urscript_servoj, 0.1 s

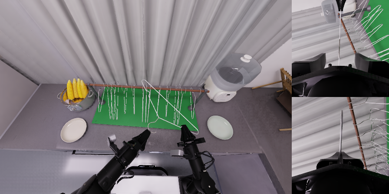R joints 39 50 -51 -83 29 10, 287 -198 362, 98 17 7, 1 33 -94, 2. L joints -64 78 -102 31 49 -104, 236 -1 434, 74 -63 -23, -1 33 -94, 60. Camera 150 -9 865, 53 0 -85, 0 -100 0
servoj([0.6811, 0.8688, -0.8942, -1.4511, 0.5017, 0.1829]) # right
rq_move(248) # right
servoj([-1.1163, 1.3583, -1.7829, 0.5469, 0.8519, -1.8134]) # left
rq_move(78) # left

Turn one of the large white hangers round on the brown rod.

rq_move(255) # right
servoj([-1.0493, 1.4607, -1.8313, 0.5194, 0.7702, -1.7770]) # left
